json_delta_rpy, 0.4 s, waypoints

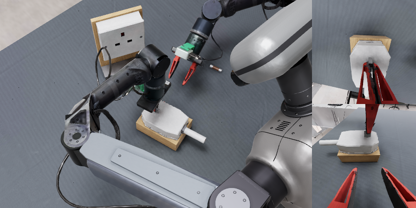R 415 -41 102, -23 84 -50, 97 26 0, 41. L 386 83 111, -1 -1 -100, 28 -96 0, 7. Camera -28 461 1132, 36 -33 -87, -68 -73 0

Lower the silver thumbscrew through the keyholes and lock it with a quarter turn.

{"right": {"position": {"x": -0.1, "y": 0.0, "z": 0.0}}, "left": {"position": {"x": -0.3, "y": -0.4, "z": -1.0}, "rotation": {"roll": -0.3, "pitch": 0.0, "yaw": -24.4}, "grip": 0.00}}
